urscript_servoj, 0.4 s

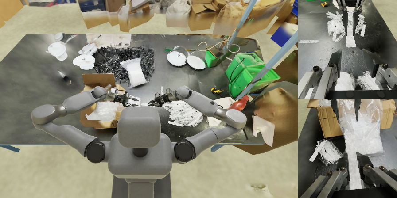R joints -145 -25 102 107 59 -10 -45, 420 -47 167, 3 79 -61, 100 1 7, 18. L joints 134 29 -87 -107 -69 -5 41, 417 38 191, 4 -88 -48, -100 -1 -8, 39. Camera -194 -23 1252, 52 -2 -85, 0 -100 2
servoj([-2.5268, -0.4426, 1.7885, 1.8651, 1.0211, -0.1832, -0.7821]) # right
rq_move(202) # right
servoj([2.3435, 0.5094, -1.5225, -1.8691, -1.1968, -0.0868, 0.7099]) # left
rq_move(142) # left

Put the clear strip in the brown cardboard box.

rq_move(222) # right
servoj([2.3916, 0.5957, -1.5257, -1.8696, -1.2003, -0.0951, 0.6101]) # left
rq_move(149) # left
